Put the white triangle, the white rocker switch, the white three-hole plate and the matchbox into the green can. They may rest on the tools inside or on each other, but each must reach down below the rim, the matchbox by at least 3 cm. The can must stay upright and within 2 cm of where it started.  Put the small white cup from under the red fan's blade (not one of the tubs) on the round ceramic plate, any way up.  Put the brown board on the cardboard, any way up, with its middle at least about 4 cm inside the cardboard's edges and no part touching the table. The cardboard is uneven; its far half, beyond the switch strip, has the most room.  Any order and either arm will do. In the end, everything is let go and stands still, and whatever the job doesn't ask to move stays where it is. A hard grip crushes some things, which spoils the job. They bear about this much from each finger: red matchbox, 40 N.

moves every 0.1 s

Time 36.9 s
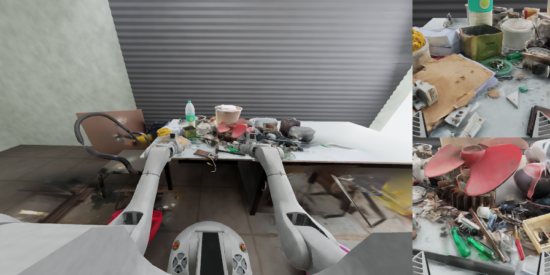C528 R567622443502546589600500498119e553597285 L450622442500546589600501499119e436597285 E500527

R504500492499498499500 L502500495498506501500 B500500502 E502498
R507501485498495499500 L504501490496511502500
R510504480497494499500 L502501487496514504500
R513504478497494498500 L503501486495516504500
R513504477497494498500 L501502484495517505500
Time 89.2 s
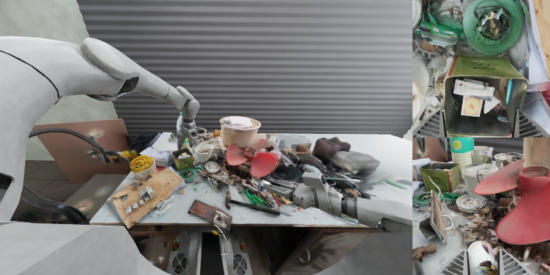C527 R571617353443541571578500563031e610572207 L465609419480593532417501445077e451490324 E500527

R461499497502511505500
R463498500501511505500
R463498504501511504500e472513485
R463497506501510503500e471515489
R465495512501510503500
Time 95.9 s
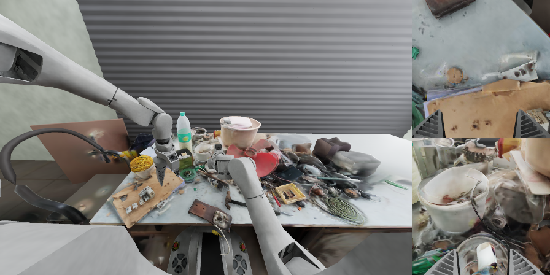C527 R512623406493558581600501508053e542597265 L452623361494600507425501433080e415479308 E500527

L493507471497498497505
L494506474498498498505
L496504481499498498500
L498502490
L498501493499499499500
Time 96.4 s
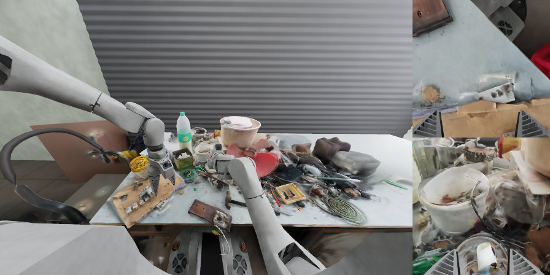C527 R512623406493558581600501508053e542597265 L450625351497600503427500431084e408480304 E500527

L497502492
L497503490e488506494
L498502491499500499500e488507494
L499503492
L498503492
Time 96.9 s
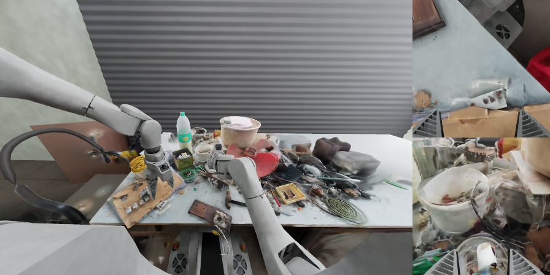C527 R512623406493558581600501508053e542597265 L448627347498600502428500431084e404482302 E500527

L498502493499500499500
L498501494
L499501496
L500500498e493506497
Le494506498
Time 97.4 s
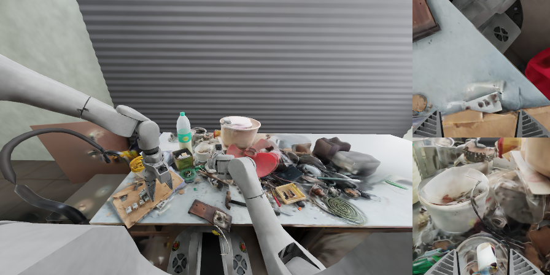C527 R512623406493558581600501508053e542597265 L448627345499600501428500431084e402483300 E500527

L500502498
hold
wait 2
L498516501500496500500
L497530502500492500500
L498523501500494500500
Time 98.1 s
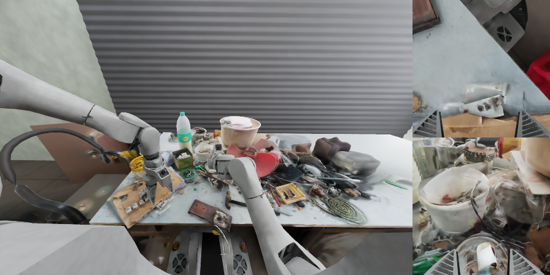C527 R512623406493558581600501508053e542597265 L447633345499600502432501426084e402487303 E500527

L499524498499497500500
L500531500
L499529499e502520512
L500520499e500516508
L500516499
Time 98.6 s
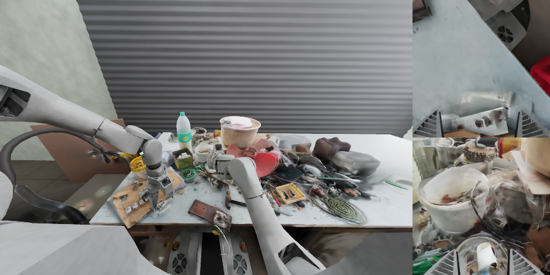C527 R512623406493558581600501508053e542597265 L447645345499600501433500425084e403494308 E500527

L499511500
L499507501
L500503502501499500495
L500501502501499500495
L501500501500500500490
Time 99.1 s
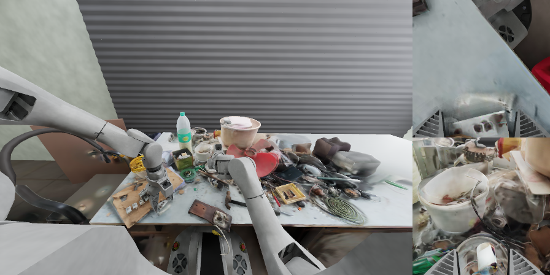C527 R512623406493558581600501508053e542597265 L447648345499600501434500425077e404496309 E500527

L501500501500500500490
L501500501500500500490
L500500500500500500490
L500500500500500500490
L500500500500500500490
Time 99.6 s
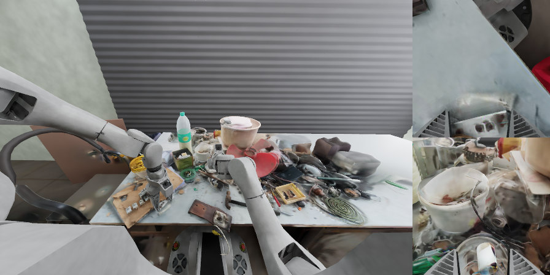C527 R512623406493558581600501508053e542597265 L447648345499600501434500425065e404496309 E500527

L500500500500500500495
L500500500500500500495
L506499496500500500495
L512499492500500500505
L516499489
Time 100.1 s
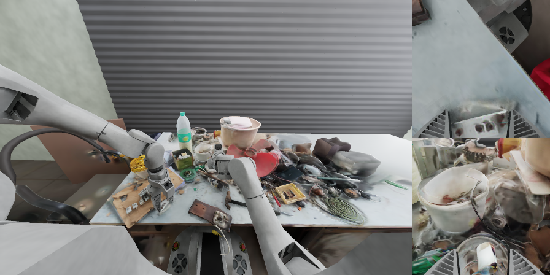C527 R512623406493558581600501508053e542597265 L449647344499600501434500425065e404496309 E500527

L515498489
L510479496
L505461504
L504455524
L506459537
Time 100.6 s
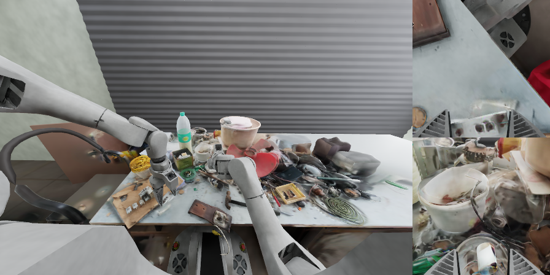C527 R512623406493558581600501508053e542597265 L454634346499600501434500425065e405489307 E500527

L504463543
L503466541
L502475530
L501485519
L501493507
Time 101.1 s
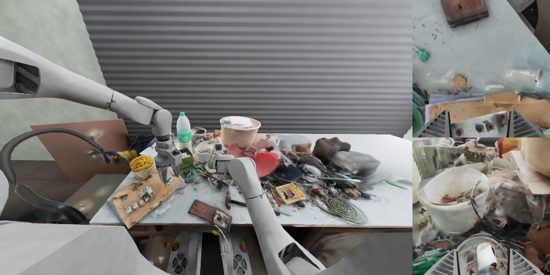C527 R512623406493558581600501508053e542597265 L455621362499600502434501424065e410485308 E500527

L501498501
hold
hold
hold
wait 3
R506500486501498500500 L501499514502503501500
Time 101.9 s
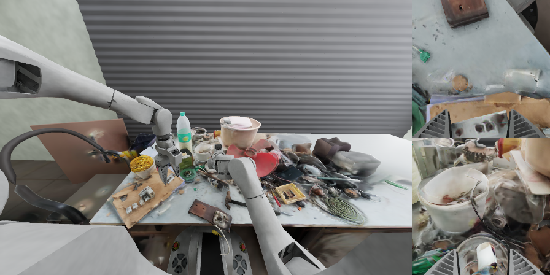C527 R512622405492558581600501509053e543598263 L456620362499600502434501425065e411484309 E500527

R512499473501496500500 L501497527504506503500
R515501468500496499500 L500497531504507503500
R516501468500496499500 L500498532504508503500
R516501467500495500500 L500499535504508504500
R517501466500495500500 L501498536505508504500
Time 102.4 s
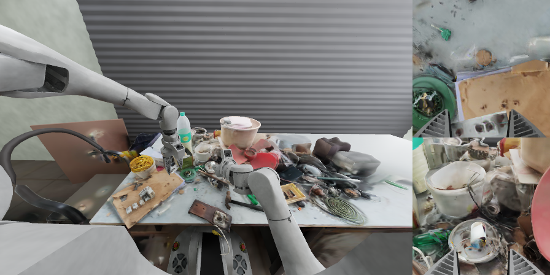C527 R519621390486557581599501516053e554601251 L457619379495599510425502434065e418485314 E500527

R518501467500495500500e537504475 L501498536505508504500
R520502467500495500500e542502475 L502498537505509503500
R523501469500496499500 L502499536505509503500
R521501469500495499500 L501500536504508503500
R521501469500494500500e547491470 L502499537505508503500
